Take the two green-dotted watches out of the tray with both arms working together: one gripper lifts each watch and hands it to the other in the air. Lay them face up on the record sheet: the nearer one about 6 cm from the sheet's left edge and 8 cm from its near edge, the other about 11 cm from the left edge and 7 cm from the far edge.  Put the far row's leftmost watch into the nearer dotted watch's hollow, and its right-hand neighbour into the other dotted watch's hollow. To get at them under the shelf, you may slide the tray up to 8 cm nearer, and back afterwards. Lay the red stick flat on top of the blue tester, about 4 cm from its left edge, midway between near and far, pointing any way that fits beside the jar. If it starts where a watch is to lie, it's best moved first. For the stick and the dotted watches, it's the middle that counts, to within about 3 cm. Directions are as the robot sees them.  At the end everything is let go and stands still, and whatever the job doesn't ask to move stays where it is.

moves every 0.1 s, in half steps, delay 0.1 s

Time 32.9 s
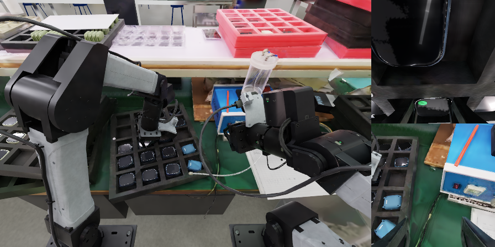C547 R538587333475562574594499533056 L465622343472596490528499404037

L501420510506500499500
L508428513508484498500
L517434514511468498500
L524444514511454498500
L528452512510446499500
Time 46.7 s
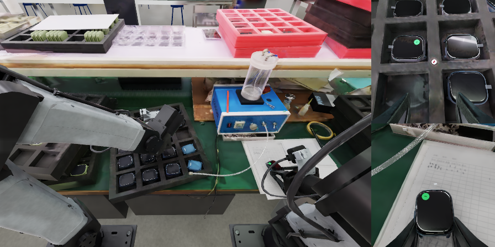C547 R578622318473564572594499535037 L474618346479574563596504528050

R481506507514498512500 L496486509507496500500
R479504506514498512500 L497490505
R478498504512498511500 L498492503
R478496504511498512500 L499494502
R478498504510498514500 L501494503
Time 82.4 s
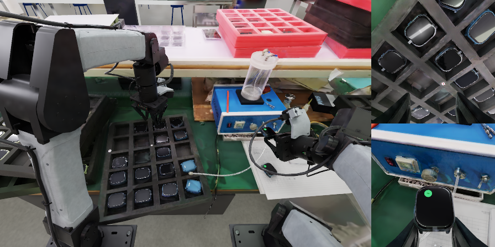C547 R573600335477561576596500529037 L473601352497600493585499448049

R527504496508482503500 L472514513505530503500
R528512494509482504500 L469514513506536502500
R536512497508486506500 L469516513506534502500
R528532497509488504500 L467516514506538502500
R514544500511486502500 L466516518506542502500
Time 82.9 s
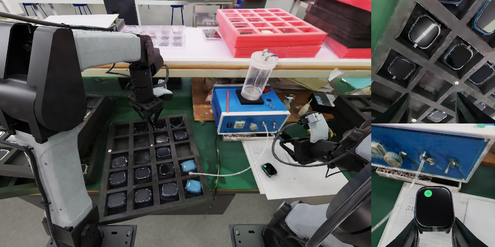C547 R586605335475563574595502530037 L469603354496600495574500433049

R504540501511488502500 L471514514506538502500
R501554498509490504500 L468514515506538502500
R494564498509492504500 L469516513506540502500
R491568496508494506500 L469516513506536502500
R488558497508494506500 L467516514506542502500
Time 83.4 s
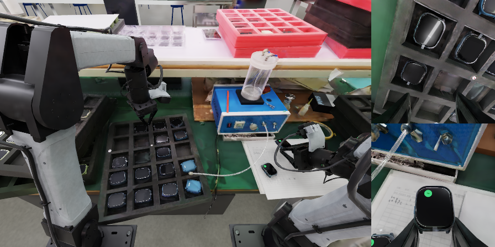C547 R589617335473562573594501534037 L465604357496600499557501418049

R488540499511496502500 L464516517506548502500
R487528501512496503500 L461518519507552500500
R482526498510496507500 L461520519507556500500
R481514497507496507500 L469530513506544502500
R481504497507496507500 L480534508504532501500
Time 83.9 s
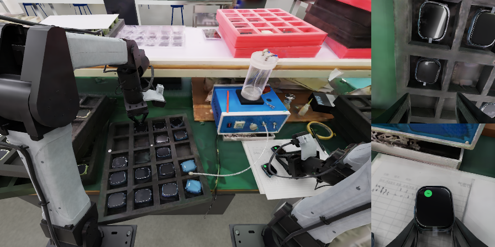C547 R590626335473562574594499535037 L459607360497600502533503406049

R478500493506496509500 L488536507504522501500
R475500491505496511500 L490530508503514499500
R473502489504496512500 L489530505503508499500
R472502488503496514500 L491532503
R475502491502498511500 L491536499
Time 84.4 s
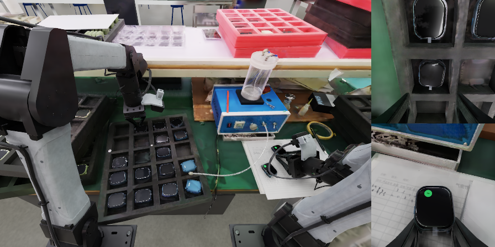C547 R591626336474560575594497535037 L458610361497600505522505402049

R483500493501498510500 L491536499
R489500495500498507500 L491532499
R497500498 L491530499
L491526499
L491526496
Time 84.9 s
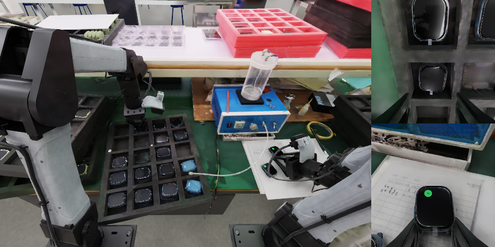C547 R588626335470558576593501536037 L458612361497600506521506402049

L490526493
L490526493
L492520494
L497514498
L500512500
